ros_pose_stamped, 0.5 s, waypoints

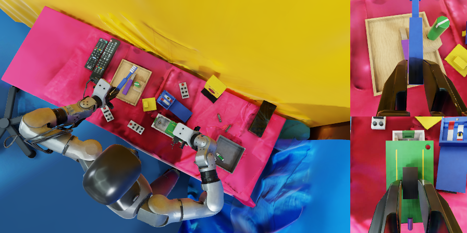R 254 -41 113, -10 63 -77, 99 13 -1, 15. L 230 273 113, 75 -4 -66, 0 -100 6, 15. Camera 184 -74 1131, 11 8 -99, 62 -78 0
right_pose: {position: {x: 0.2543, y: -0.0412, z: 0.1131}, orientation: {x: -0.620, y: -0.707, z: -0.218, w: 0.259}}
right_gripper: {position: 0.0155}
left_pose: {position: {x: 0.2296, y: 0.2727, z: 0.1129}, orientation: {x: 0.910, y: 0.011, z: 0.414, w: 0.028}}
left_gripper: {position: 0.0154}

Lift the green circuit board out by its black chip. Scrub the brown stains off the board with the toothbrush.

right_pose: {position: {x: 0.2501, y: -0.0430, z: 0.1201}, orientation: {x: -0.601, y: -0.682, z: -0.272, w: 0.316}}
right_gripper: {position: 0.0000}
left_pose: {position: {x: 0.2269, y: 0.2425, z: 0.1307}, orientation: {x: 0.895, y: -0.057, z: 0.435, w: 0.082}}
left_gripper: {position: 0.0000}
